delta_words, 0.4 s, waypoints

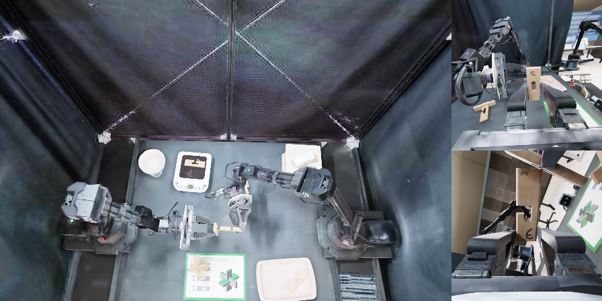R 57 1077 201, -6 -1 -100, -31 95 1, 28. L -36 1070 198, 99 -9 -9, -9 0 -100, 28. Camera 1257, 0 90 43, 100 -1 0

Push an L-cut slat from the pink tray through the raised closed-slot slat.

R left 1 tipaway 0 close 28 L right 5 up 12 tipaway 0 close 28
